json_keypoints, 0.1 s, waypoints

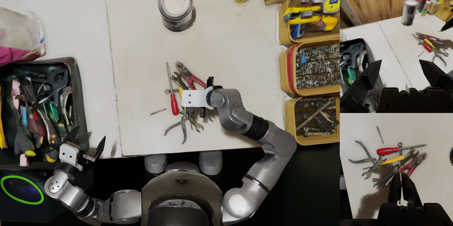R 275 -42 102, 6 44 -90, 100 0 6, 2. L 163 278 181, 75 -31 -59, -37 -93 3, 82. Camera 292 -7 874, -9 6 -99, 0 -100 -6
{"right": {"points": [268.1, -94.5, 209.1, 264.1, -41.5, 100.9, 286.3, -41.6, 102.3]}, "left": {"points": [72.9, 315.7, 251.3, 143.8, 230.9, 182.0, 181.2, 326.0, 179.3]}}

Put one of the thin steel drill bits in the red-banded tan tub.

{"right": {"points": [290.5, -125.6, 215.4, 304.0, -72.0, 108.4, 323.3, -76.7, 110.4]}, "left": {"points": [72.9, 315.7, 251.4, 143.8, 231.0, 182.0, 181.3, 326.1, 179.4]}}
